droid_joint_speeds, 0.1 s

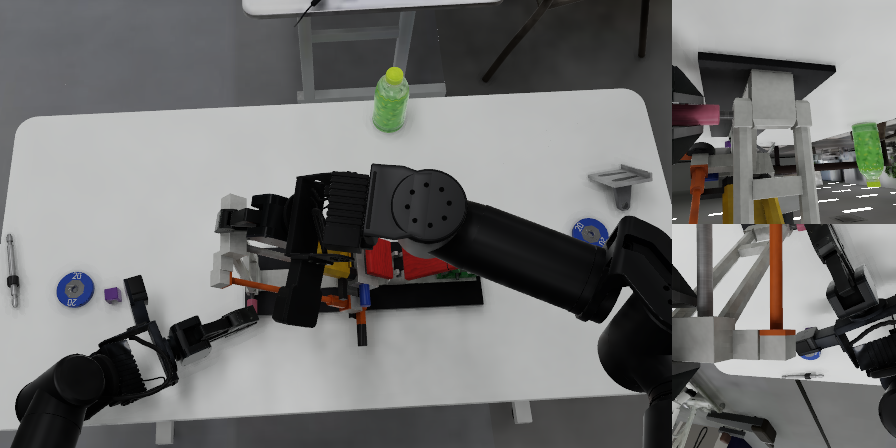R joints -71 -21 83 -85 31 -15 40, 491 140 262, 26 68 -69, 1 71 70, 39. L joints -11 36 -25 -67 87 50 -33, 418 153 49, 39 -89 -24, 1 -26 97, 16. Camera 154 25 1107, 37 -2 -93, -6 -100 0

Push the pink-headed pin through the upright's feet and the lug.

[0.00, 0.00, 0.00, 0.00, 0.00, 0.00, 0.00, 0.64, 0.00, 0.00, -0.01, 0.01, 0.00, 0.02, 0.01, 1.00]
